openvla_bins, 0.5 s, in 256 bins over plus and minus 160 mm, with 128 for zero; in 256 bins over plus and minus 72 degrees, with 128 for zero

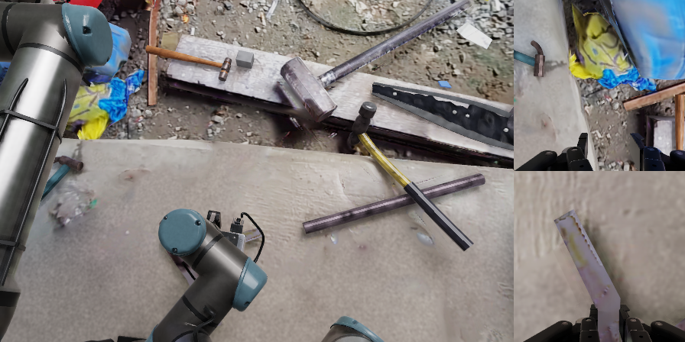R -102 175 878, 6 26 96, -18 95 -24, 24. L -356 -212 765, 6 26 96, 27 -93 24, 48. Camera 911, -6 -25 -97

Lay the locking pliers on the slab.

128 127 125 128 128 128 139 128 128 128 128 128 128 140
